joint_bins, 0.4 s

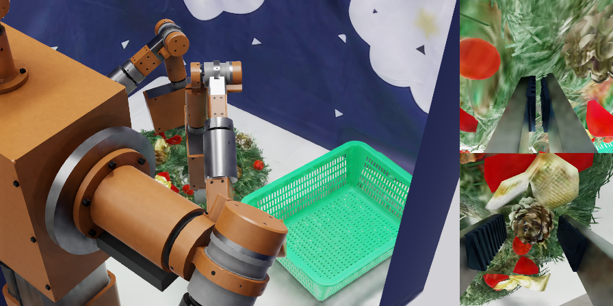R joints 140 -113 -120 -67 12 119 88, 385 27 73, -1 1 -100, -72 -69 0, 50. L joints -116 -110 112 -90 -3 115 -86, 494 135 57, 1 -20 -98, 83 -54 12, 4. Camera -358 -640 1071, 58 46 -67, 62 -79 0

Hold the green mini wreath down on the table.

126 131 127 126 129 127 126 27 128 128 128 128 128 128 128 8
